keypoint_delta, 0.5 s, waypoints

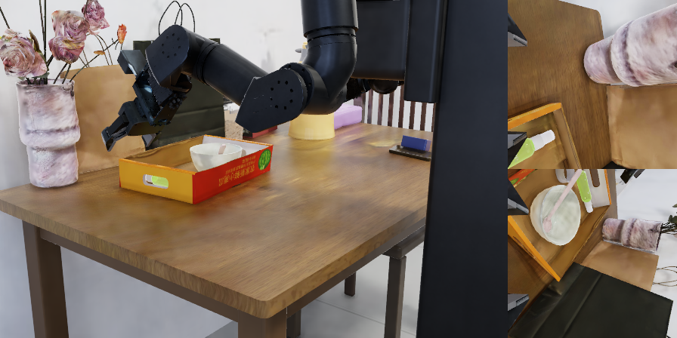R 56 244 1494, -93 38 -3, -13 -23 97, 82. L -273 272 1200, -50 69 52, 75 4 66, 85. Camera 395, 0 26 97, 100 0 0

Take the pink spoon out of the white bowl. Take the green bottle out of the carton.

R436487497580540451503533381 L538497539479513474511510484
